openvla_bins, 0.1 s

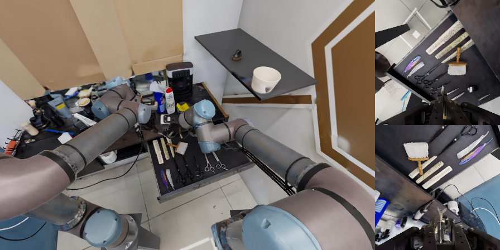R -112 32 830, -60 29 75, -37 72 -58, 26. L -170 30 865, 47 69 55, 37 -72 58, 3. Camera 921, 0 -63 -78

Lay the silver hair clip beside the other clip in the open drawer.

122 131 136 128 128 128 75 128 128 128 128 128 128 0
